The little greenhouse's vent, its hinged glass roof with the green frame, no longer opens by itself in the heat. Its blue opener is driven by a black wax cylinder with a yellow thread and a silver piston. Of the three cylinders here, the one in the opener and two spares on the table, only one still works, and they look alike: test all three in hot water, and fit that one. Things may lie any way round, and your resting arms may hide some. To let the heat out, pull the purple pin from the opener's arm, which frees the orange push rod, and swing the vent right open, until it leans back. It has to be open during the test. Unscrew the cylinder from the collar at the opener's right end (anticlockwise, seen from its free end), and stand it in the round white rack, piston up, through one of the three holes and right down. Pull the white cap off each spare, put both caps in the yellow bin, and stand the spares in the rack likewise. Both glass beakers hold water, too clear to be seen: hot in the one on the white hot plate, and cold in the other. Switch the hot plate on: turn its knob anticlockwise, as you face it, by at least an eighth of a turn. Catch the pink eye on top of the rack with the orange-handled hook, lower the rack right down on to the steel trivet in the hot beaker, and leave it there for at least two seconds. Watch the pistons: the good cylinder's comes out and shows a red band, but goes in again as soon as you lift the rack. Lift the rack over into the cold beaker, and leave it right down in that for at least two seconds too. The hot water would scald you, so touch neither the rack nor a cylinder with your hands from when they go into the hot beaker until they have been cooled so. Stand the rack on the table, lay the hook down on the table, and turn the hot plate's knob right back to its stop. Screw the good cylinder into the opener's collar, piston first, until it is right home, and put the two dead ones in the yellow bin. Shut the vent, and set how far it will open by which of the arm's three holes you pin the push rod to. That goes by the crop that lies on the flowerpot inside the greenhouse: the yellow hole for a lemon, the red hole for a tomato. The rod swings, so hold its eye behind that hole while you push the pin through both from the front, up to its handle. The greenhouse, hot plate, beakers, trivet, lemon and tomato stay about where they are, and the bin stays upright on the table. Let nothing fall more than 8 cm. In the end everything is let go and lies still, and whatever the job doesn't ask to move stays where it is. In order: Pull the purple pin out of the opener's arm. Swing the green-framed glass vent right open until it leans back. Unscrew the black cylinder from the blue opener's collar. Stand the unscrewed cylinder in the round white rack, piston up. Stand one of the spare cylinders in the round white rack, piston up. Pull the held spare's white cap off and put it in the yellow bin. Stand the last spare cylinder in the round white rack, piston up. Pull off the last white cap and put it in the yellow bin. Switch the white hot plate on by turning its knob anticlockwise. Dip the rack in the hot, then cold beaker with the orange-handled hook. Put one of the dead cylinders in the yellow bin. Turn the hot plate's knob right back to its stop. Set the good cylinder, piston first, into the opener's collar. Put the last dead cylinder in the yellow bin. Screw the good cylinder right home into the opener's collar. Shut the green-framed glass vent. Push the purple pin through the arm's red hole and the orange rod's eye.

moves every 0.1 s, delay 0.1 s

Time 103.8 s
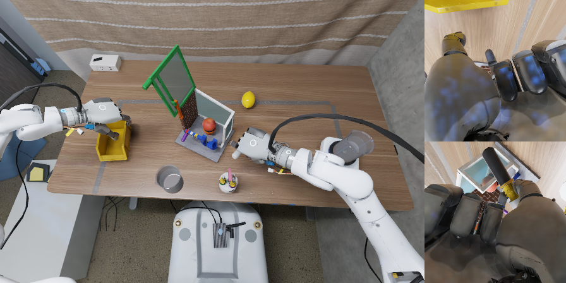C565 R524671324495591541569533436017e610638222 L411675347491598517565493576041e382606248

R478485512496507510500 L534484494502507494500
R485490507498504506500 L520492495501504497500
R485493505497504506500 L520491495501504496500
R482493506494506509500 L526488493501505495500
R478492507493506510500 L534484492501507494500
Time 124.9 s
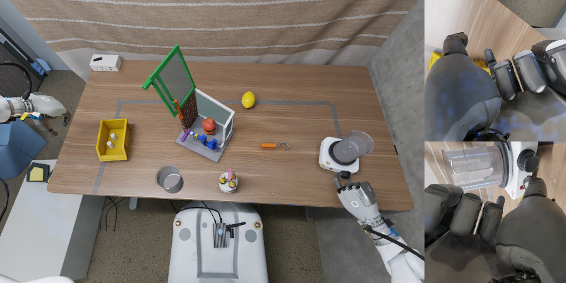C565 R622695302539547579558554439042e607626172 L357668342457589485518525595035e381600249

R509515498502492483500
R506509500501495491500e509497512
R505508502500496493500e511495512
R504510502499495491500
R505511501499495492500
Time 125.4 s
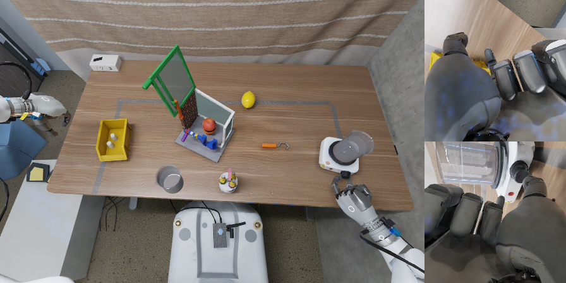C565 R625700301540536584574541447042e610626177 L357668342457589485518525595035e381600249

R505507502499496494500
R504504502500498496500
R503503502500498496500
R503505502499497496500e508495510
R504505503499497496500e510494512
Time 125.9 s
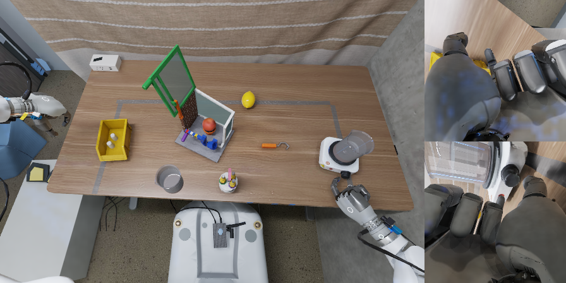C565 R627704302539534586580533451042e612627180 L357668342457589485518525595035e381600249

R503505502499497495500
R501503501500498497500
R501500501
hold
hold
